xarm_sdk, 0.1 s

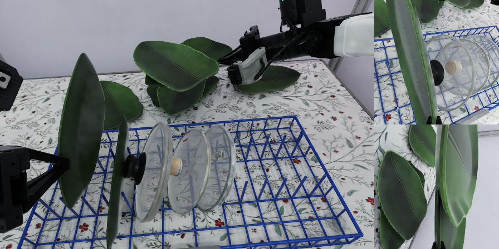R 530 -115 182, 38 83 -41, 26 33 91, 2. L 203 145 251, 66 -42 -63, -32 -91 27, 3. Camera 37 -11 486, 69 -1 -73, -6 -100 -3
right.set_servo_cartesian([529.8, -115.2, 181.6, 114.4, -5.3, 152.7])
right.set_gripper_position(19)
left.set_servo_cartesian([203.4, 145.2, 250.8, 156.8, -46.7, -2.0])
left.set_gripper_position(32)

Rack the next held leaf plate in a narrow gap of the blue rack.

right.set_servo_cartesian([529.6, -115.1, 181.7, 114.4, -5.3, 152.8])
right.set_gripper_position(0)
left.set_servo_cartesian([198.0, 148.0, 237.2, 159.1, -46.6, -3.1])
left.set_gripper_position(0)
